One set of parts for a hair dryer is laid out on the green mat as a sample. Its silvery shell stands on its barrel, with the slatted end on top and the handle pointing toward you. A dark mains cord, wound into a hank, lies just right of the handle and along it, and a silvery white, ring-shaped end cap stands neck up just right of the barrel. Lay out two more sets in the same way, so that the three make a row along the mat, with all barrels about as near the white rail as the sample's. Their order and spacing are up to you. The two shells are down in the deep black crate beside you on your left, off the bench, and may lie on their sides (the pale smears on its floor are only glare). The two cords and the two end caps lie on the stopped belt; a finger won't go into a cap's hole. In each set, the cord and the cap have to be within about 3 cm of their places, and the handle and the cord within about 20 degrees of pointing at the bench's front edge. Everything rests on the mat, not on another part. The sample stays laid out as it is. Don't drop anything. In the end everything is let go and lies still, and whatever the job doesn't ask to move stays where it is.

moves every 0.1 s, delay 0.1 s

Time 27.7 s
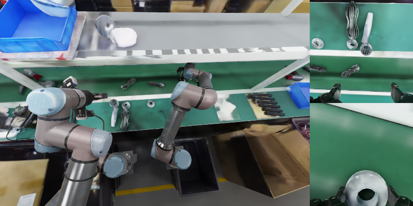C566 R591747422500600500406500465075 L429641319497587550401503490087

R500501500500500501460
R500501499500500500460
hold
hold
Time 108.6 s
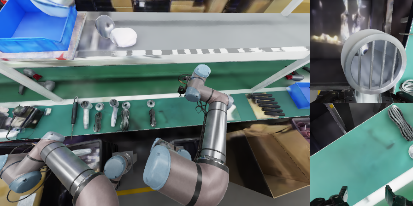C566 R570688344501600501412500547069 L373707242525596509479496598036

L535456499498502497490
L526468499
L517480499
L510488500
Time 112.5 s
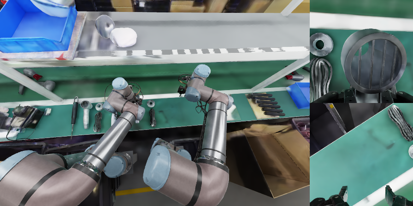C566 R570688344501600501412500547069 L477708331521598495598479507036

L505503499
L502502500
L501502500
hold
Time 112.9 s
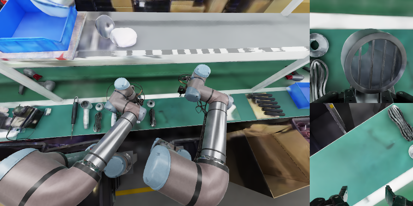C566 R570688344501600501412500547069 L479708330521598495598479505036

hold
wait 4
L502508503
L507529510
L514557516
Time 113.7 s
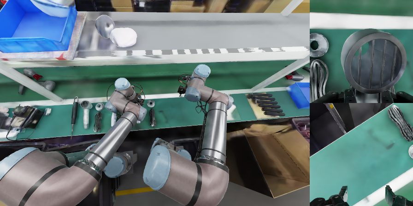C566 R570688344501600501412500547069 L480709331521598495598479505036

L518581519
L519592517
L516582512
L511559507
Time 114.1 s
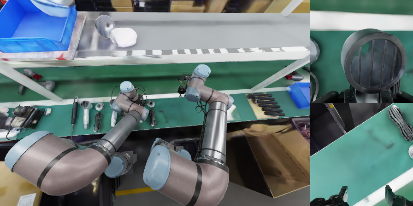C566 R570688344501600501412500547069 L484725335521598495598479505036

L506537503
L503520501
L501510500
L500505500
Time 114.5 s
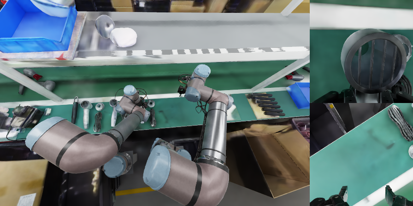C566 R570688344501600501412500547069 L486737337521598495598479505036

L500502499
hold
hold
hold
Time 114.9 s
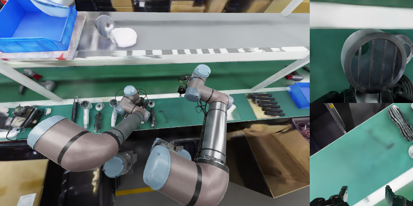C566 R570688344501600501412500547069 L486738336521598495598479505036

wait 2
L500499500500500500523
L500499500500500500523
L500499501500500500523
L500499501500500500523
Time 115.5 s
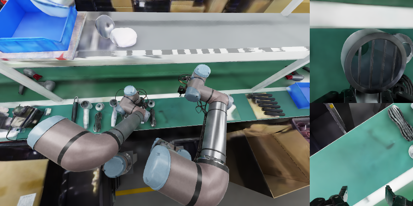C566 R570688344501600501412500547069 L486738336521598495598480505036

L499494501501500500522
L498488502501500499507
L496483502
L495479502
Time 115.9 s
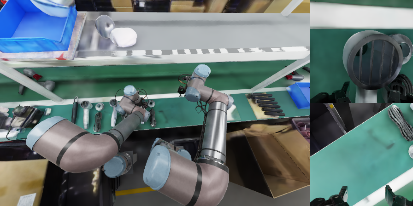C566 R570688344501600501412500547069 L485736336521598495598479505058

L495477502
L496482501
L497488501
L498493500
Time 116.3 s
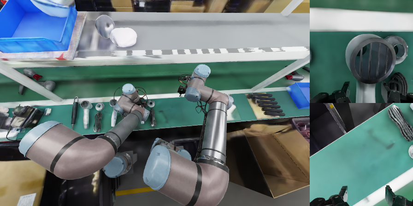C566 R570688344501600501412500547069 L484731337521598495598479505058

L499497500
hold
hold
hold
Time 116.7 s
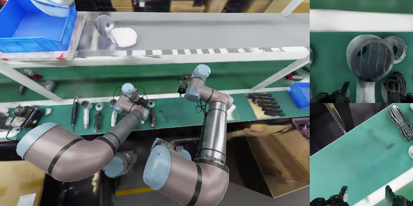C566 R570688344501600501412500547069 L484730337521598495598479505058

hold
L498496502
L493486504500499502500
L485470507500498504500
L475450509500496507500
L464431509501495509500
L454414505501494511500
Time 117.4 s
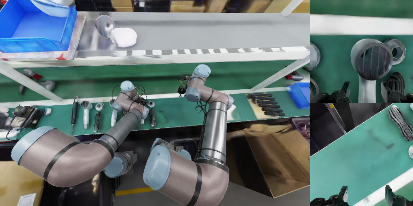C566 R570688344501600501412500547069 L481724338519598496598481507058

L446402498501493512500
L441395489501492512500
L439394481501492512500
L441401475501493511500
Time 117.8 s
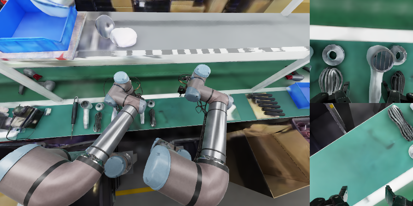C566 R570688344501600501412500547069 L469702339510599497599490512058

L448415473501494509500
L459435476500496507500
L473458482500497505500
L484476489500498503500
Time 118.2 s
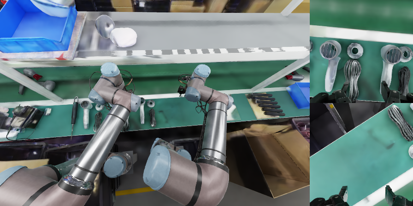C566 R570688344501600501412500547069 L458682334503600498599498517058

L492488494
L496494497
L498497499
hold
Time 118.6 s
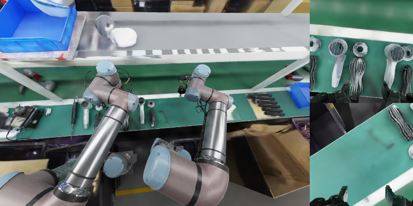C566 R570688344501600501412500547069 L454676331500600498598500518058

hold
hold
hold
hold
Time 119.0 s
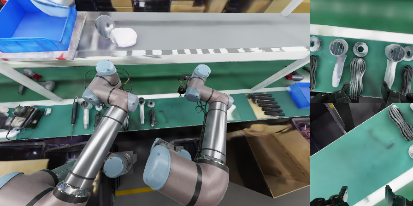C566 R570688344501600501412500547069 L453676331500600498598500518058

hold
hold
hold
hold
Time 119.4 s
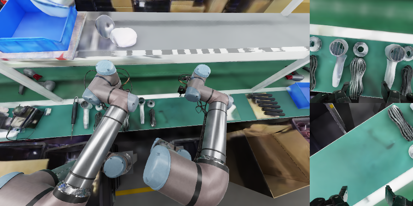C566 R570688344501600501412500547069 L453676331500600498598500518058

hold
hold
hold
hold
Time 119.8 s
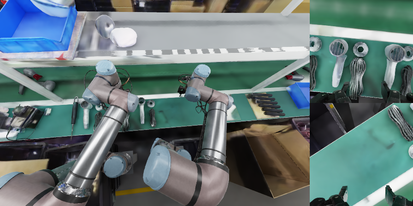C566 R570688344501600501412500547069 L453676331500600499598500518058

done
